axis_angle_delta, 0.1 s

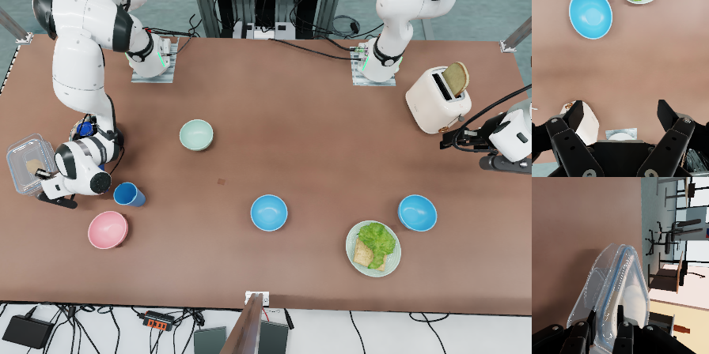R 570 -799 85, -17 -89 -43, -8 -42 90, 23. L 565 525 399, -17 -6 -98, -5 -100 7, 89. Camera 868 35 1036, -32 -1 -95, -2 100 0

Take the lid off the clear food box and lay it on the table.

right position: -0.5 0.3 0.0; rotation: 0.99 -0.10 -0.03 0.6; gripper: 0.0
